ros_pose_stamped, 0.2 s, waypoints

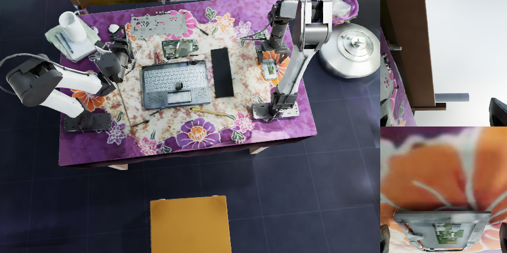R 243 -425 18, -40 0 -92, 1 -100 -1, 97. L 294 204 192, 98 -17 -1, 1 -1 100, 84. Camera -312 -16 987, 26 -2 -96, -7 -100 0
right_pose: {position: {x: 0.2431, y: -0.4247, z: 0.0185}, orientation: {x: -0.979, y: -0.007, z: 0.204, w: 0.003}}
right_gripper: {position: 0.0971}
left_pose: {position: {x: 0.2938, y: 0.2040, z: 0.1918}, orientation: {x: 0.548, y: 0.455, z: 0.454, w: 0.536}}
left_gripper: {position: 0.0836}

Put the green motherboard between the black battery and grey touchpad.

right_pose: {position: {x: 0.2451, y: -0.4198, z: 0.0411}, orientation: {x: -0.980, y: -0.015, z: 0.199, w: 0.002}}
right_gripper: {position: 0.0979}
left_pose: {position: {x: 0.2938, y: 0.2039, z: 0.1918}, orientation: {x: 0.547, y: 0.455, z: 0.454, w: 0.536}}
left_gripper: {position: 0.0840}
